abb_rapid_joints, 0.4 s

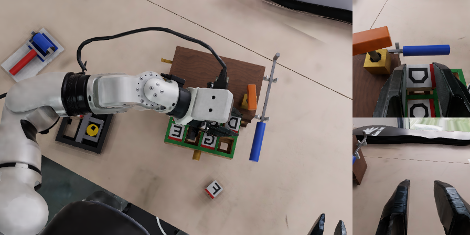R joints 47 -65 -18 -30 62 -19 1, 235 -267 140, 96 17 -20, 17 -99 0, 28. L joints -69 45 -50 -10 -60 41 -18, 305 -51 134, 24 -83 -50, -96 -27 0, 27. Camera 146 -27 832, 17 10 -98, 50 -87 0
T_ROB_R: MoveAbsJ [47.0,-65.2,-17.6,-30.0,62.3,-19.2,1.0], vmax, fine, tool0;
T_ROB_R: g_MoveTo 27.6;
T_ROB_L: MoveAbsJ [-68.9,45.2,-49.5,-10.0,-59.5,40.5,-17.6], vmax, fine, tool0;
T_ROB_L: g_MoveTo 27.2;

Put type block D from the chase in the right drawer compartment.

T_ROB_R: g_MoveTo 27.8;
T_ROB_L: MoveAbsJ [-67.6,44.8,-50.5,-9.4,-58.3,39.6,-17.6], vmax, fine, tool0;
T_ROB_L: g_MoveTo 0.0;
